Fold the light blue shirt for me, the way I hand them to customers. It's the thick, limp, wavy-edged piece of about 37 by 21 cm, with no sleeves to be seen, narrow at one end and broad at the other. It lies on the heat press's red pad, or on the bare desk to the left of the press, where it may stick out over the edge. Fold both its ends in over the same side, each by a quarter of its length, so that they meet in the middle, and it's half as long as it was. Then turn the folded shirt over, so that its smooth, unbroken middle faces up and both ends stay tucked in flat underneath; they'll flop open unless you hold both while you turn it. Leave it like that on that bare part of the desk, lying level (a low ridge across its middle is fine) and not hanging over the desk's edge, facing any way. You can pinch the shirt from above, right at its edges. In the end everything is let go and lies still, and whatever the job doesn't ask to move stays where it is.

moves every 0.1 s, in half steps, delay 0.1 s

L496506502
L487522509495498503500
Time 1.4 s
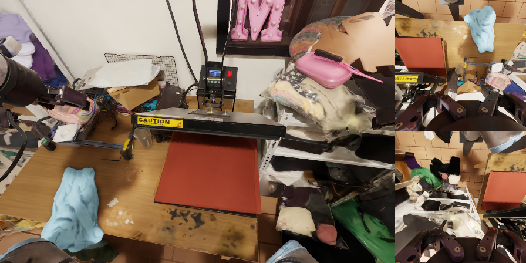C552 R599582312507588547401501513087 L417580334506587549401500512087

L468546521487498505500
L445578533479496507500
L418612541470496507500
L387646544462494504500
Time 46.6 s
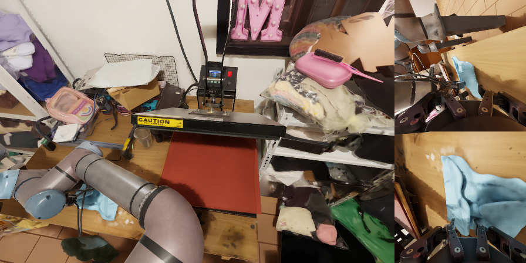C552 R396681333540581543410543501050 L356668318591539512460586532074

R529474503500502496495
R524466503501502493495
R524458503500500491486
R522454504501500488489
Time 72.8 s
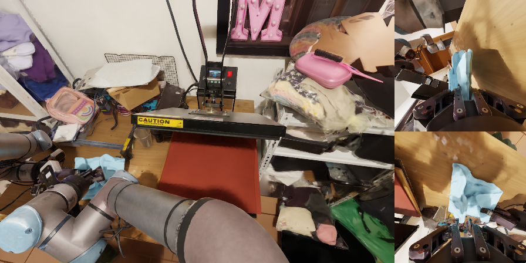C552 R401649326491565575402507482028 L382668333598520503481588543020

hold
hold
hold
hold
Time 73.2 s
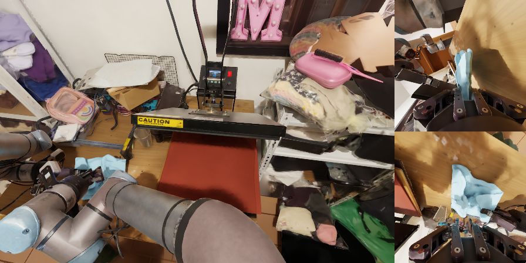C552 R400650326492565575402508483028 L382668333598520503481588543020

hold
hold
R506498494495488507500 L502498495503506496490
R511498487490476512500 L502496490507510492490
R520496478488470515500 L501492486509514491490
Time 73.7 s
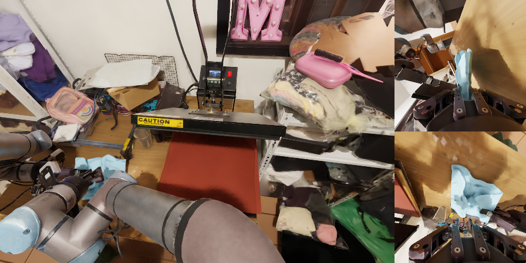C552 R400650325491566575402507481028 L382668333598519503481588543020

R527488474489470517500 L502492483510514488490
R531488468489470517500 L503490480508514489490
R530490471491476514500 L502490483509512491490
R531490470491476514505 L502490483507512492490
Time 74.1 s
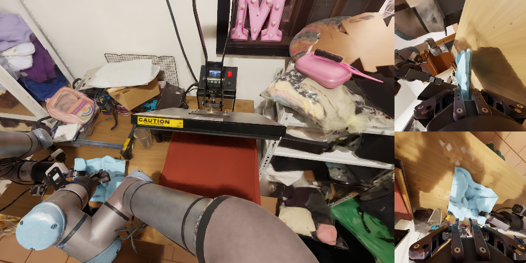C552 R403650322477569569405500469028 L382667331599515498488587547020

R531490470491478514505 L502490483507512492490
R533490469491478514505 L501490484507512492490
R535490468491478514505 L501490484507512492490
R528490476494482510500 L501494488505510493490
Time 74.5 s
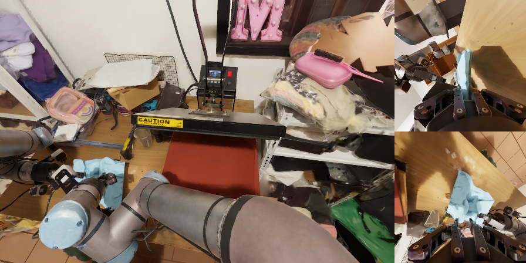C552 R406650319467570564408493460032 L383665329599512494493586550020

R528492476492480511500 L500494487512508493490
R531492477491478514500 L500494487517506493490
R534492475490474515500 L500492487523504492490
R528492481493480513500 L499494489520502494490
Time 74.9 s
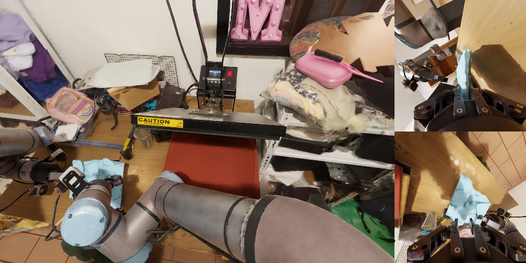C552 R410649315458570558413487453033 L383664327599509491497584554020

R531496481491476514508 L498492488524502494490
R532502483491474516508 L497492486528502492490
R531504486490474515508 L497492486526504493490
R534510487489472517514 L498492483528504494490
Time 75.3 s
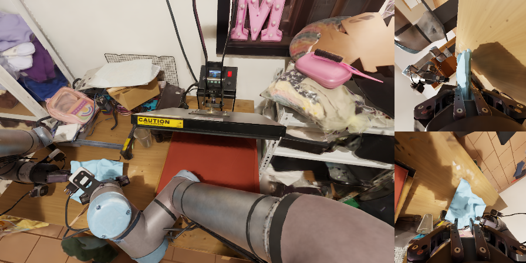C552 R413649313449569551419480445035 L383663326599507491500578562020

R534516487489472517509 L498492483528504494490
R534520487489472517506 L496492484528504494490
R527516490491478514506 L498492488522502495490
R527520490491476514509 L498492488524502494490
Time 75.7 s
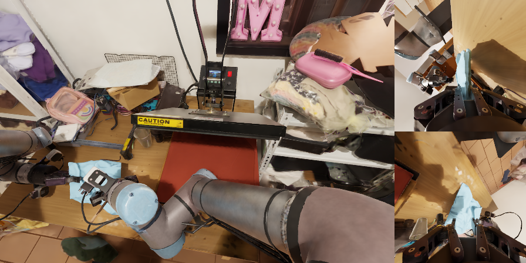C552 R417652311439568541427472437046 L382662324599506490503570571020

R525522491491476514507 L498492488524502494490
R525526491491474514507 L498492488526502493490
R521524493492478511507 L497492490522502495490
R518528495491476514509 L496492488524502494490
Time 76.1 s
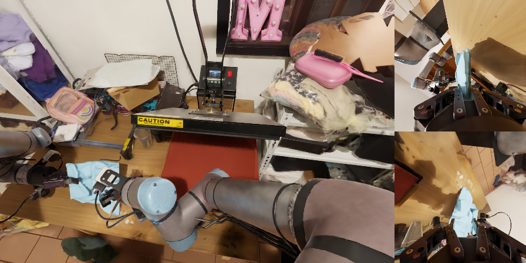C552 R420654310431565532436466431052 L382662323599504490505563577020

R515526494490474515506 L496492488526504493490
R513526495490474515506 L496492488528504492490
R511524499487470518513 L497494490522502495490
R508524502487468518509 L498496492514502497490
